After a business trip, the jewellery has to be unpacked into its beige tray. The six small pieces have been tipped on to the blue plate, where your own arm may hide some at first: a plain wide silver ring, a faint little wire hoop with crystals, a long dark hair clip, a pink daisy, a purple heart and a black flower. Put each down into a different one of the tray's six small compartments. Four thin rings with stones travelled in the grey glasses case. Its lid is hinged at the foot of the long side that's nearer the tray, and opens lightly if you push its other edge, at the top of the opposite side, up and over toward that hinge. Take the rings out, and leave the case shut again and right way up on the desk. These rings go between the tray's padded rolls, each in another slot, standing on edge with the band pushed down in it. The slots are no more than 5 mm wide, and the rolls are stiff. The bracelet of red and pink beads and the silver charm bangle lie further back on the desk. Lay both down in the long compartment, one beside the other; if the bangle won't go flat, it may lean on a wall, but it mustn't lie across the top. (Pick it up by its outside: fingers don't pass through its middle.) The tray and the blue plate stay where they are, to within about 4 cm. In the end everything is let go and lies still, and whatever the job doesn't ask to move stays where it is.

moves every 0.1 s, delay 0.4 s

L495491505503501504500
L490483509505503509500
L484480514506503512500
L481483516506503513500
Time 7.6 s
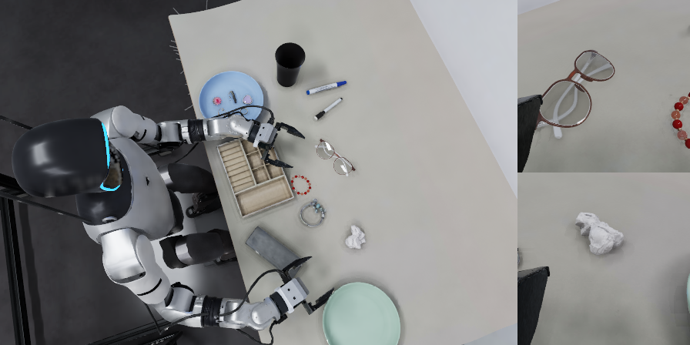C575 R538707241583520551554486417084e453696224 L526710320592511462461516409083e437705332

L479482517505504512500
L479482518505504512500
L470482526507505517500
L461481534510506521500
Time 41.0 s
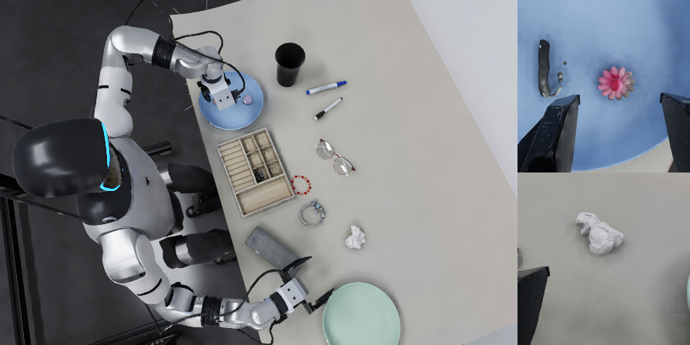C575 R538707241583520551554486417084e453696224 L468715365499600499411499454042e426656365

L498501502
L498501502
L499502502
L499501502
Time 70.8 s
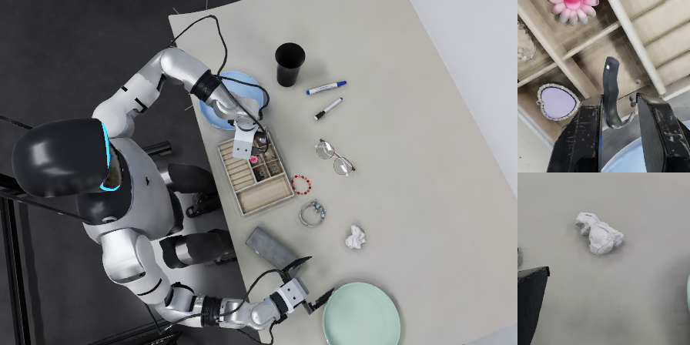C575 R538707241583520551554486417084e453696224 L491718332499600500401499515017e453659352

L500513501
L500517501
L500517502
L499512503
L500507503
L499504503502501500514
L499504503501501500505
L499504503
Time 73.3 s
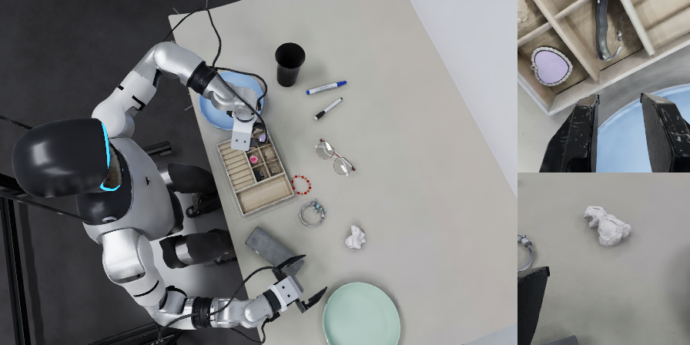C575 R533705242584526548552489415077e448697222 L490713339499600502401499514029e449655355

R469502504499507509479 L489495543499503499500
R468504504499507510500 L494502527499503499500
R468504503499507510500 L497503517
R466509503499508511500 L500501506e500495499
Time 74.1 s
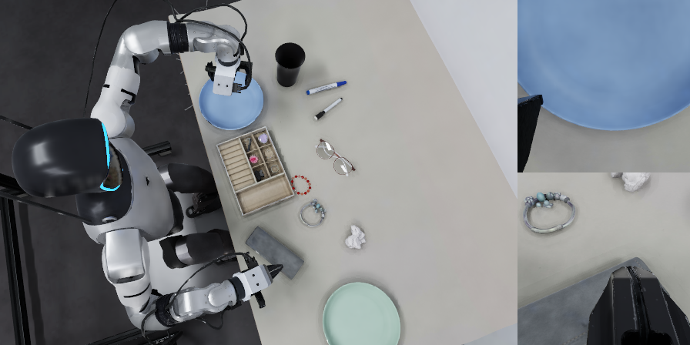C575 R512704245582545535540497409000e436698221 L480703368498600501401498516082e435652362

R495506499500501503500e495496495 L503498497
R497505501 L503498497
R498505500 L502499498
R498505500
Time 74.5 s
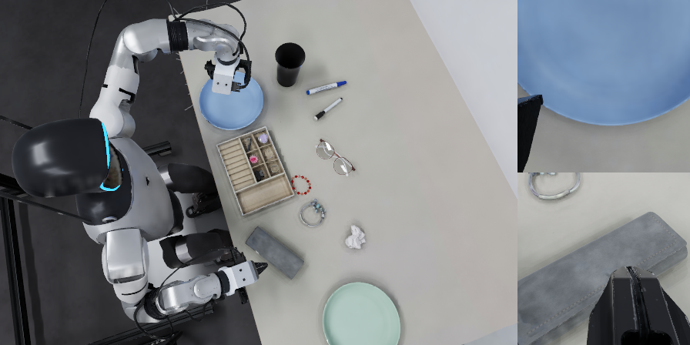C575 R504708245581552528533499406000e432700223 L479703369498600501401498516082e435651362

R498505499
R498504499
R499502500
hold
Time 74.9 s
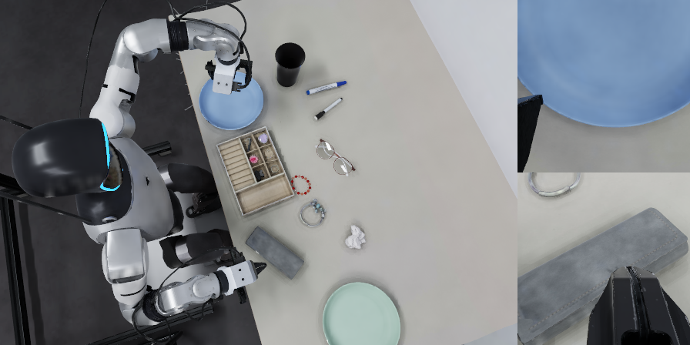C575 R503708246580552528534500406000e431699222 L480703368499600500401499516082e435651362

hold
R501511499
R501522498
R503528496
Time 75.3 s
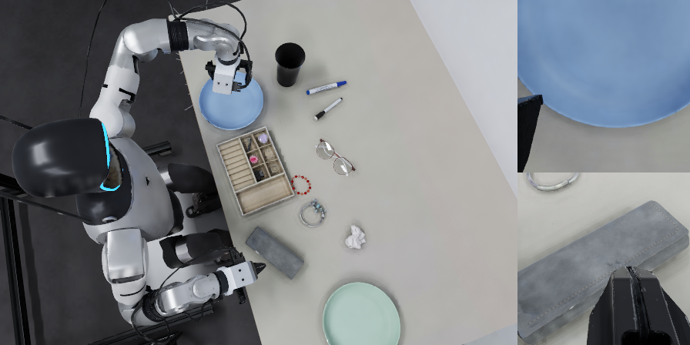C575 R503709246580554528533500406000e430699222 L480703368499600500401499516082e435651362

R504528498
R505522501
R504516503
R505508505
R506504507
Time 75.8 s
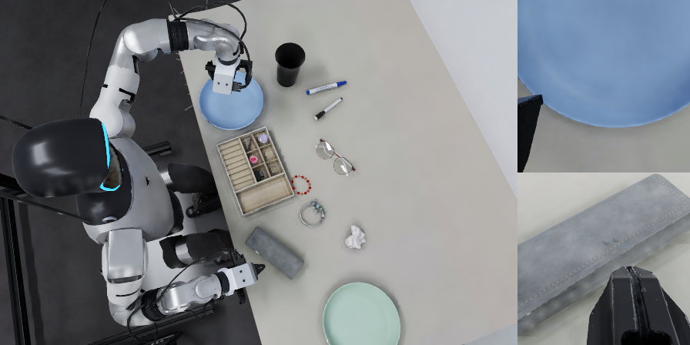C575 R503717245579555528533501406000e426698222 L480703368499600500401499516082e435651362

R506500507
R505499505
R503499503
R501499502
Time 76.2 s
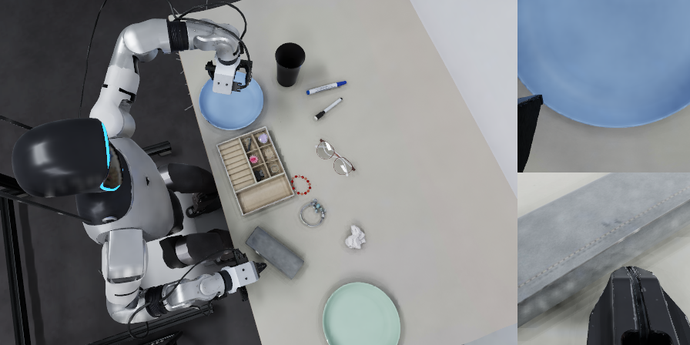C575 R504723246579554529534501406000e426699224 L480703368499600500401499516082e435651362

R501497502
R502494503
R503489505
R504485506
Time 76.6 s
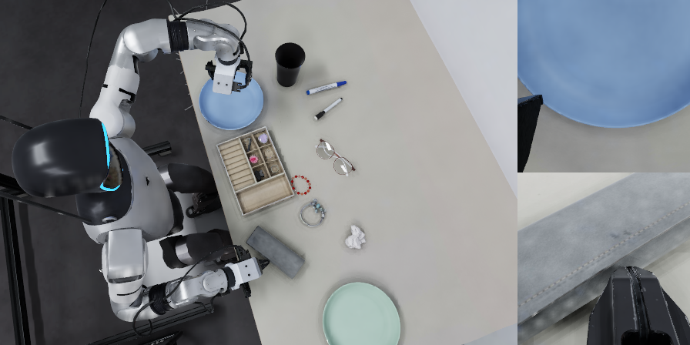C575 R506722248580554528533500406000e427700224 L480703368499600500401499516082e435651362

R507482509
R509483512e520503501
R511484515e524504504
R511487517
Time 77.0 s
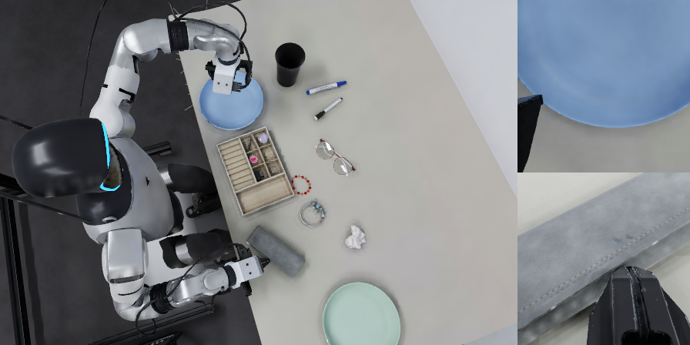C575 R506720249579554528533500406000e430700225 L480703368499600500401499516082e435651362

R512491520
R512495521
R507497513494496506524
R501498505489492512524
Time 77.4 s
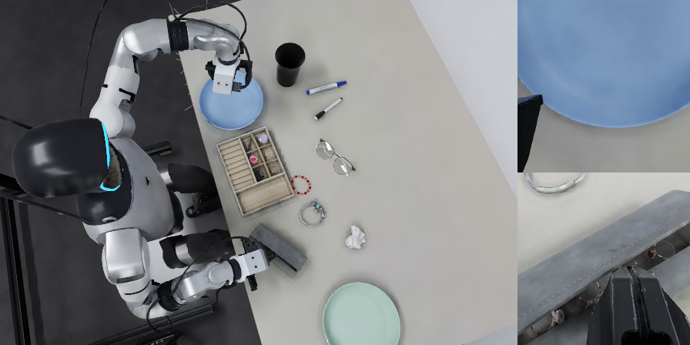C575 R510715253580553528533500406000e437701226 L480703368499600500401499516082e435651362

R497499498487490514516
R495501494489491514500e530476483
R495501496491491513500
R495498501493491513500
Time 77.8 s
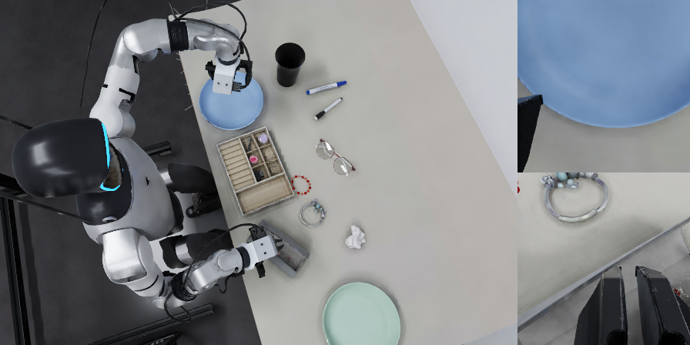C575 R514712259577556529536498407015e447702230 L480703368499600500401499516082e435651362

R494498502490486517500
R493497498487482521500
R494499496489484519500
R493503497493488517500
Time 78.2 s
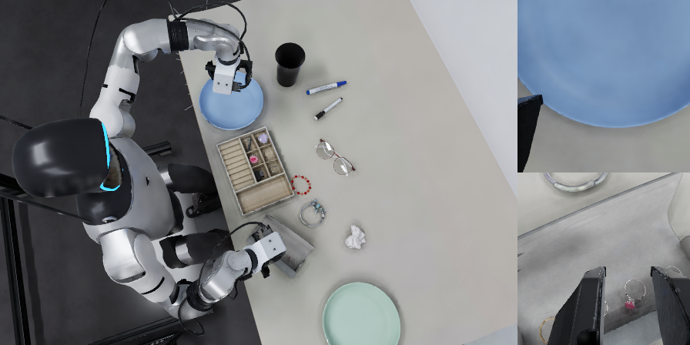C575 R514712257565571527547490412023e458694225 L480703368499600500401499516082e435651362

R496503496494490513500
R500499494493491511500
R501498494494492509500e508467499
R502499495496494507500e505471500
